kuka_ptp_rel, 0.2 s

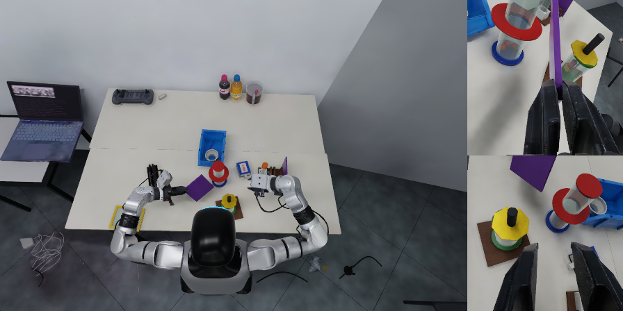R joints -37 -79 4 -23 40 33 67, 268 -120 221, 25 72 -64, 96 -9 28, 28. L joints -20 65 2 -10 -63 50 -54, 266 134 155, 29 -88 -38, -78 -45 44, 5. Camera -102 -35 1129, 48 -2 -88, 0 -100 2

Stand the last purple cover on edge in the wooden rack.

R: PTP_REL {A1 -3.85, A2 -2.08, A3 0.41, A4 -2.05, A5 1.39, A6 3.48, A7 0.33}
R: GRIP(28.1)
L: PTP_REL {A1 -3.45, A2 0.72, A3 -2.54, A4 -3.29, A5 3.85, A6 -2.15, A7 -0.40}
L: GRIP(0.0)
